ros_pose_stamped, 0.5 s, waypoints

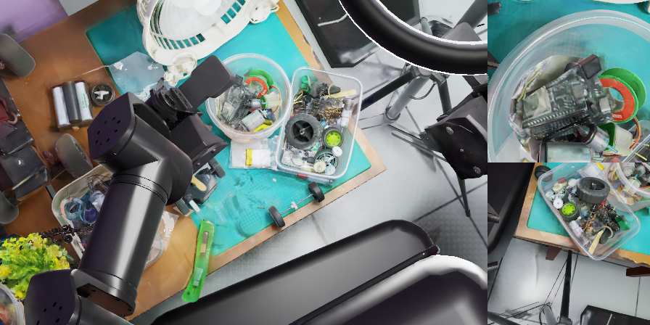R 239 -311 160, 22 27 -94, 20 -95 -22, 33. L 457 -25 18, 4 -37 -93, -99 -11 0, 19. Camera 168 58 1246, 16 -9 -98, -51 -86 0
right_pose: {position: {x: 0.2387, y: -0.3114, z: 0.1598}, orientation: {x: -0.981, y: -0.088, z: -0.123, w: 0.124}}
right_gripper: {position: 0.0328}
left_pose: {position: {x: 0.4574, y: -0.0245, z: 0.0176}, orientation: {x: 0.731, y: -0.655, z: 0.143, w: 0.129}}
left_gripper: {position: 0.0189}

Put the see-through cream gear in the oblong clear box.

right_pose: {position: {x: 0.2388, y: -0.3116, z: 0.1598}, orientation: {x: -0.981, y: -0.088, z: -0.124, w: 0.122}}
right_gripper: {position: 0.0333}
left_pose: {position: {x: 0.4450, y: 0.0013, z: 0.1171}, orientation: {x: 0.633, y: -0.748, z: 0.154, w: 0.128}}
left_gripper: {position: 0.0000}
